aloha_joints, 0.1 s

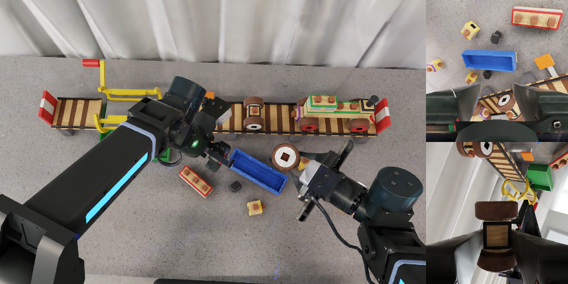R joints -5 76 21 26 -48 -45, 317 -146 252, 64 69 -34, -77 53 -36, 31. L joints -26 116 82 -42 23 9, 354 1 185, 3 -46 -89, 61 71 -35, 46. Camera 150 3 845, 33 1 -94, -1 -100 -1
[-0.459, 2.019, 1.438, -0.737, 0.394, 0.150, 0.55, -0.085, 1.330, 0.371, 0.451, -0.842, -0.784, 0.38]

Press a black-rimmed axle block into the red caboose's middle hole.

[-0.475, 2.021, 1.428, -0.743, 0.299, -0.046, 0.56, -0.085, 1.330, 0.371, 0.451, -0.842, -0.784, 0.01]
